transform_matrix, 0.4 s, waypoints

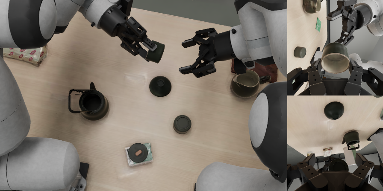R 385 -67 185, -12 81 -57, -99 -3 16, 85. L 376 33 208, -50 -86 -12, 4 -16 99, 54. Camera -57 -27 1050, 33 6 -94, 17 -99 0
right matrix: -0.107 -0.987 -0.118 0.385 -0.584 -0.034 0.811 -0.067 -0.804 0.156 -0.573 0.185; gripper: 0.085
left matrix: 0.864 0.038 -0.503 0.376 -0.491 -0.162 -0.856 0.033 -0.114 0.986 -0.121 0.208; gripper: 0.054

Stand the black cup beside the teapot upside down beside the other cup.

right matrix: -0.040 -0.999 -0.022 0.384 -0.488 0.001 0.873 -0.061 -0.872 0.045 -0.488 0.204
left matrix: 0.900 0.005 -0.436 0.383 -0.435 -0.046 -0.899 0.007 -0.025 0.999 -0.039 0.212; gripper: 0.014
